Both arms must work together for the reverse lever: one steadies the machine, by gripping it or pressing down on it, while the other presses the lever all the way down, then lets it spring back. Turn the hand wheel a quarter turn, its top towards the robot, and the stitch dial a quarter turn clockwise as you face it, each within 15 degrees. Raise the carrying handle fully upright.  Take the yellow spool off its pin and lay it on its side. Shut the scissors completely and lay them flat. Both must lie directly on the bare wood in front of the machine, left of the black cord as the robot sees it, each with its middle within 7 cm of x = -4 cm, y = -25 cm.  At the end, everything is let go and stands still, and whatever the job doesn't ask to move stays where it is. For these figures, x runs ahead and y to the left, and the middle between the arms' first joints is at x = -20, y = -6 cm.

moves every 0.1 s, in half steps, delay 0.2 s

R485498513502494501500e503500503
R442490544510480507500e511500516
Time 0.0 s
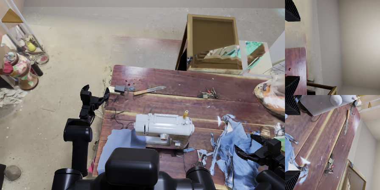C563 R626770321459558570587501550106e588749224 L434769400514528595599500485105e424765257

R387480577519460515500e519500530
R342468592528446523500e527498542
R319458586529442529500e531496549
R315452567529444533500e532494551
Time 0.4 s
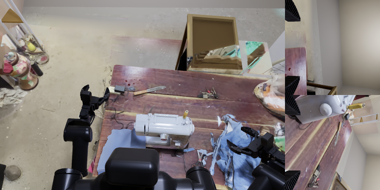C563 R606765334437543564572501570106e591748229 L434769400514528595599500485105e424765257

R332448545525448536500e529492550
R362454526520458534500e526492545
R402466514514470527500e520492534
R443482506507484517500e512494519
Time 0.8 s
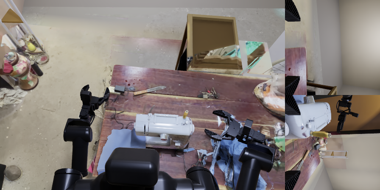C563 R573754344410513542543500590106e596747237 L434769400514528595599500485105e424765257

R478494502502494506500e505498509
R494498502
hold
hold
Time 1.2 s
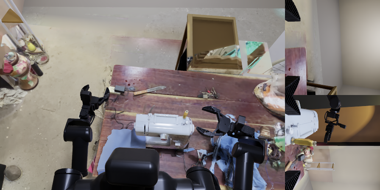C563 R566752345407505536536500593106e598747240 L434769400514528595599500485105e424765257

hold
hold
R488502503500500500460
R481504506500500500460
R477504507500500500460
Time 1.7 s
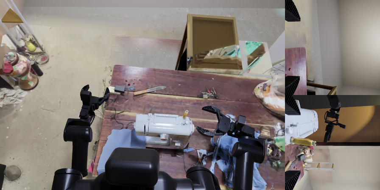C563 R565752345407505536536500593103e598747240 L434769400514528595599500485105e424765257

R479502506500500500460
R481502508500500500476
R483502507500500500487
R487502504500500500495
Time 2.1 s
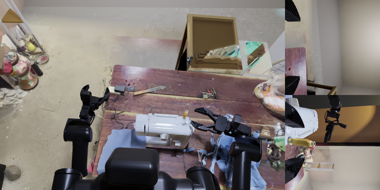C563 R561753346407506536536500593055e597747241 L434769400514528595599500485105e424765257

R487502504
R487502506
R487500504
R488500503
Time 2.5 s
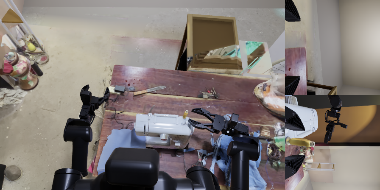C563 R559753347407506536536500593050e597748241 L434769400514528595599500485105e424765257

R490502503
R491502505
R491500505
R491500505
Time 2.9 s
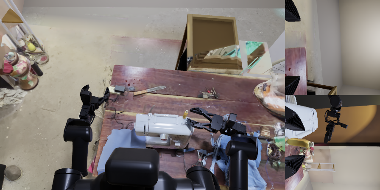C563 R557753348407506536536500593050e596748241 L434769400514528595599500485105e424765257

R490500503
R488500503
R488502503
R491502505
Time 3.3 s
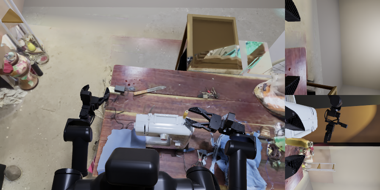C563 R555753348407506536536500593050e596749242 L434769400514528595599500485105e424765257

R491500505
R493500504
R496500501
hold
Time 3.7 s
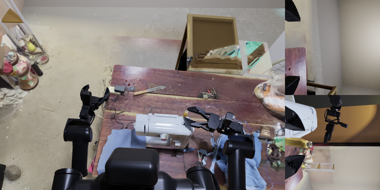C563 R554754349407506536536500593050e595749242 L434769400514528595599500485105e424765257

hold
hold
R500500500501500502460
R500500500501500502460
R500500500500500500464
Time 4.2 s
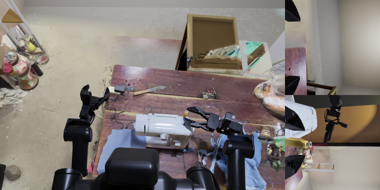C563 R554754349407506536536500593043e595749242 L434769400514528595599500485105e424765257

R500498500500500500481
R501500502500500500491
R501500502500500500491
R501500502500500500491
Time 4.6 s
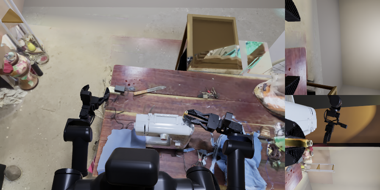C563 R553754349407505535536500593016e595749242 L434769400514528595599500485105e424765257

R501488502
R501476502
R502466501
R502460499
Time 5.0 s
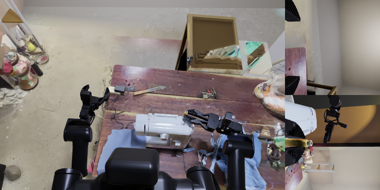C563 R553753349407506535536502593016e596749242 L434769400514528595599500485105e424765257

R502476499
R501478498
R499474498
R499468498
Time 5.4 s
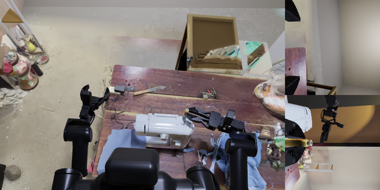C563 R553747349407505536536501593015e597747242 L434769400514528595599500485105e424765257

R499470496
R501480496
R501492496
hold
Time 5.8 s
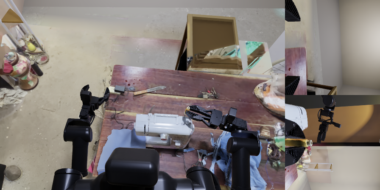C563 R553741350407505536536500593015e599746242 L434769400514528595599500485105e424765257

hold
hold
R510502493 L507498496499504498460
R521506488499498498490 L515496494499508498460
R528508490499498496490 L516496491498510499460e460492497
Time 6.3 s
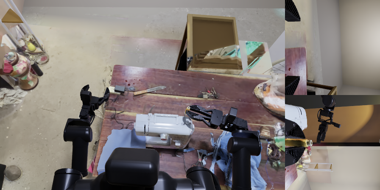C563 R554741349407505535535500594015e599746242 L435769400515528595599500484103e423765257

R528508490 L516496489498508499469e451490498
R528506490499498496490 L518496489498510501487
R530508489 L524496489498510499500
R530506489499498496490 L520498490498510499500
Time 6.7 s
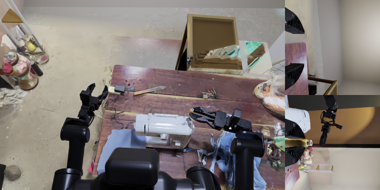C563 R559743346406507534534500594015e600744241 L438768398522528593598498478061e417764257

R526508490 L519496492499510498500e469492501
R524510489499498496490 L517496493499508498500e465490500
R523514487499498496490 L516498491498508501500
R525514484498498494490 L522498489498510499500
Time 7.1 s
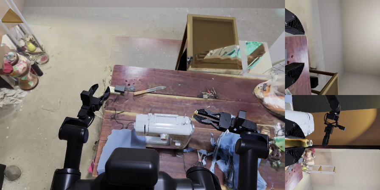C563 R564744344406509532532500595015e602743241 L441767396528529592596496472060e414763257

R525514484498496494490 L522494489499512498500
R525514484498496494490 L520494490499510498500
R525514486e519478492 L518494491498510499500
R525514486499498496490e520476490 L520494490498510499500e481492506
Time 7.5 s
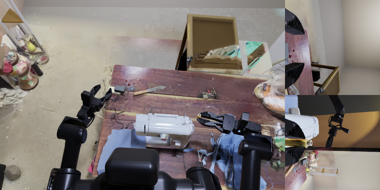C563 R569746341405513530530500595015e603741240 L445767394534530589594495466060e410762257

R519516488496498495490 L515492494499508498500
R510520485496498495490 L517494493499508498500
R507522481498496492490 L521494492499510498500
R506524479498496492490 L521494492498510499500
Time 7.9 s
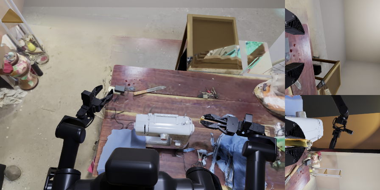C563 R572749339406516528529500596015e606738239 L448766392540531586591493460060e408761257

R507524481498496492490e515478487 L520494490498510499500
R506526479498498492490e516474485 L520494490499510498500
R506530477495496491490 L520496490499510498500
R506528477495496491490 L522496489498510499500
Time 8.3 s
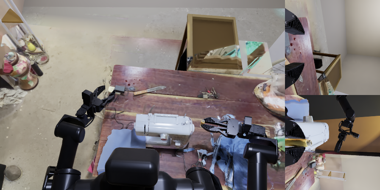C563 R574753335406522526526499596015e607736237 L452765391546531583588491454060e406760258

R506520484498496492490 L517496493498508499500
R501520483500498494490 L517494493499508498500
R499524482500498492490e511478488 L519494492499510498500
R496526480498498492490e513474488 L520496490498510499500
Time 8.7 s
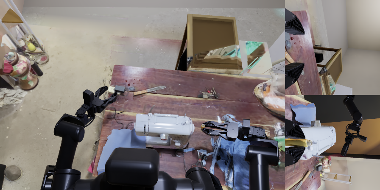C563 R574757331407527523524499597015e609733235 L455765389552532580585489449060e405759259

R496530478495496491490 L518496491498510499500
R496530478496496493490 L520496490498510499500
R494526481498496492490 L521496492499510498500
R494526481498496492490 L520496490499510498500
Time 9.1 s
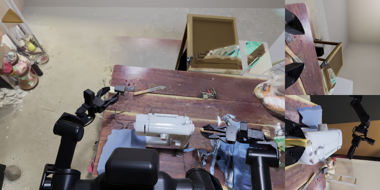C563 R574762328408533522523499597015e610730233 L459764387557532575581488443060e404759260

R495524483498496492490e508484491 L516498491498508499500
R495524483498496492490e508480491 L517498493498508499500
R494526479498496492490 L519498492498508499500
R495528476498496492490 L518498491498510499500
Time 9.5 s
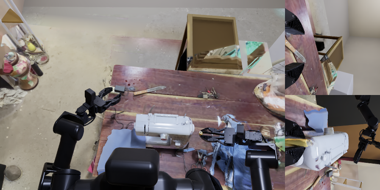C563 R574767325410538519520498598015e610729231 L463763385562532571578486438060e403758262

R496526478498496492490 L518498491498510499500
R494526481498498492490 L518498491498510499500
R494526481498498492490 L520498490497510497500
R496526478498496492490e504488491 L518498491496508499500
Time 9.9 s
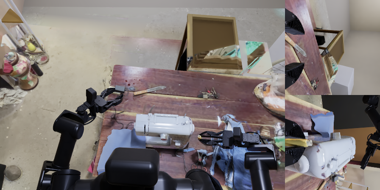C563 R573772321412544516518498598015e611727229 L466762383568532566573484434060e402757263

R497522484498496494490e505488494 L515500494496508499500
R495524483498496492490 L517496493498508499500
R494526481498498492490 L517498493498508499500
R494524479498496492490 L520498490498510499500
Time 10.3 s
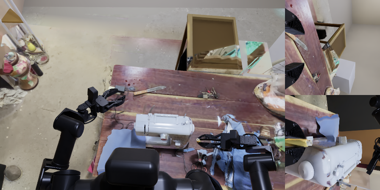C563 R572776318414549514515499599015e611725228 L470761382571533562569482430060e401756266

R496524478498496492490 L518500491496510499500
R494524481500496492490 L518500491495510497500
R494526481500498492490 L518498491495508497500
R494526479498498492490 L516498491496508499500
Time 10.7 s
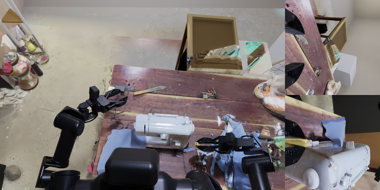C563 R572781314417554512513499599015e611725226 L473761380576533556564479426060e401756268

R494522481498498494490 L517498493498508499500
R493522483498496494490 L517498493498508499500
R489524482500494492490 L518500491495510497500
R486526481500494492490 L520498490493510498500
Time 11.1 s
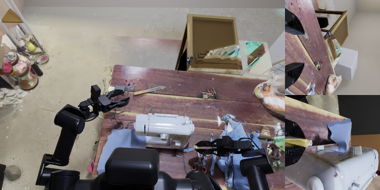C563 R571786311419558510511499599015e610724224 L477760378579533551559476423060e401755270

R486524481502494491490 L519500492494510500500
R488526479500494492490 L521498492496510499500
R486524479500494492490 L520498490495510497500
R486522481500496492490 L518500491495508497500
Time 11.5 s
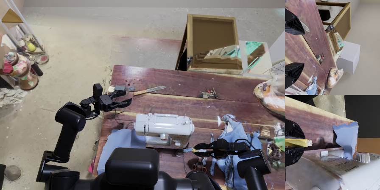C563 R569790308423564507507497600015e610724223 L481760376583534544553473420060e401754274

R485520484502494491490 L520500490494510500500
R481522485504494491490 L524500489491512498500
R479522485504492491490 L524496491493512498500
R476522482502492491490 L524498491493510498500
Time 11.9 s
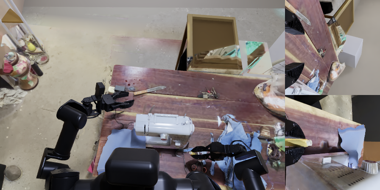C563 R566795305428569506503495600015e610723222 L485760374587535536547468418060e402753277

R478520483501492489490 L524498489491510498500
R482516487502494491490 L520498490493510498500
R480514489504492493490 L521498492493510498500
R476518488505492490490 L524500489491510498500
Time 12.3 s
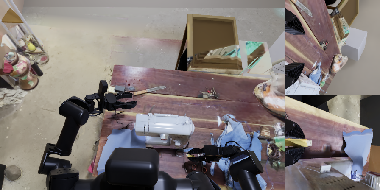C563 R563799303433574504498493600015e609723221 L489759372589535528541464416060e403751282

R471518488505490490490 L526498488489512499500
R471516488504490491490 L524498489489512499500
R473516487504490491490 L524498491491512498500
R471514488505490490490 L526500488489512499500
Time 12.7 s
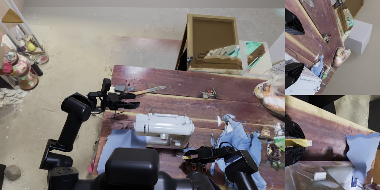C563 R559802301438579503491490599015e609722220 L493759370591536519534458416060e404749286

R471514488505490490490 L526500488489510499500
R470514490506490492490 L524498491489510499500
R470516490506490492490 L524500489489512499500
R472514489505490490490 L522500491489512499500
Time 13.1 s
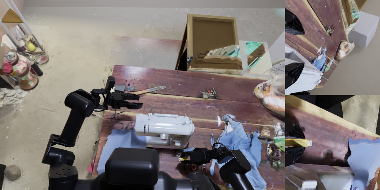C563 R554805300444583502484486598015e609722221 L498759367593536509527451417060e407747291

R471512492505490490490 L522500491487510500500
R471512494506490492490 L522500491487510500500
R471514492506490492490 L524500489489510499500
R471514492505490490490 L524502489490510501500
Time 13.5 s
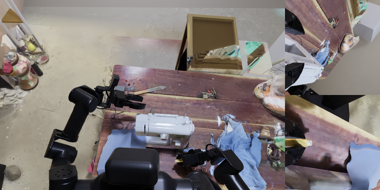C563 R549808298450587503476484596015e610723222 L502758366594535499521444420060e409744297

R469512493505490490490 L522500489488510501500
R469512493506490492490 L522500491487510500500
R469512493506490492490 L522500491489510499500
R471514492505490490490 L522502489489510499500
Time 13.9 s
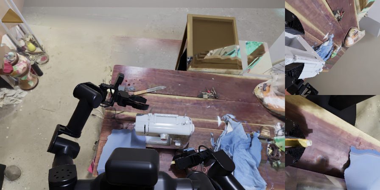C563 R544811297457590503469482593015e610724224 L507758363593535490515438423060e413741301

R469512493505490490490 L522500489488510501500e508472529
R469512493506490492490 L521502492488510501500e508470529
R469514494506492492490 L519502494490510501500
R472516496505494490490 L521502492490510501500
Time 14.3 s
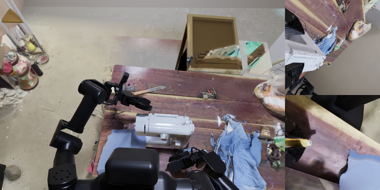C563 R539814296464593505461480590015e609727226 L511758361592533481509432427060e416738306

R468516497504494491490 L521502492490510501500
R468516499504494491490 L519502492490508501500
R469516501505494490490 L519502492490508501500
R477514499502496493490 L515502494492506500500e509476518
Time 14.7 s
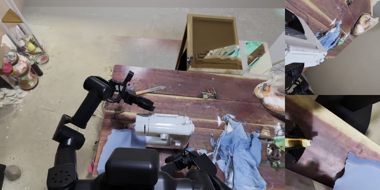C563 R535817296472596507456480587015e606733227 L515758360591531472504427432060e419733310

R479514498502498493490 L513502496492506500500e508476519
R483514505504498491490 L510506497494506502500
R477514500502498493490 L513502494494506502500
R482514503503500495490 L513502494494506500500
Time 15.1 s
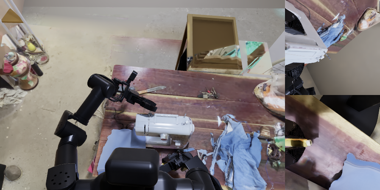C563 R531820296478597509452481586015e601739228 L518758358590529466501423437060e422730314

R484514501503500495490 L512502497494506500500
R485512500500498494490 L510502497494504502500
R485510500500498494490 L510500497496504501500
R488508503 L507500496496504501500
